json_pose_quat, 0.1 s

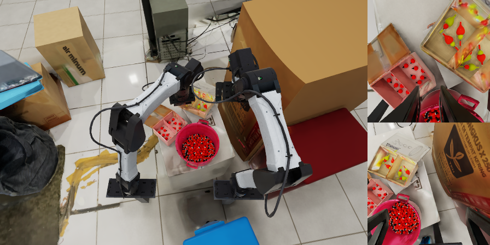R 276 -178 304, 48 -1 -88, -2 -100 0, 98. L 336 15 166, 23 3 -97, 16 -99 1, 26. Camera -165 -15 914, 47 2 -88, 2 -100 -2
{"right": {"position": [0.276, -0.178, 0.304], "rotation": [0.004, 0.969, -0.008, 0.246], "gripper": 0.098}, "left": {"position": [0.336, 0.015, 0.166], "rotation": [0.004, -0.990, -0.081, -0.117], "gripper": 0.026}}

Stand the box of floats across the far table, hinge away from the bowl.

{"left": {"position": [0.358, -0.013, 0.169], "rotation": [-0.011, -0.992, 0.059, -0.111]}}
